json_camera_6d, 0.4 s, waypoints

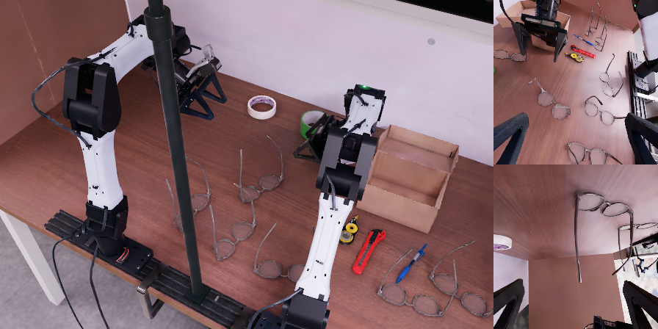R 148 -52 1274, -74 24 62, -41 57 -71, 93. L -74 -137 1164, 77 63 14, -26 49 -83, 93. Camera 1021, 0 -70 -72
{"right": {"position": [0.148, -0.052, 1.274], "rotation": [0.530, 0.782, 0.327, -0.407, 0.573, -0.712], "gripper": 0.093}, "left": {"position": [-0.074, -0.137, 1.164], "rotation": [0.589, -0.603, -0.539, -0.255, 0.494, -0.831], "gripper": 0.093}}

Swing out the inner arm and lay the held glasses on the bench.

{"done": true}
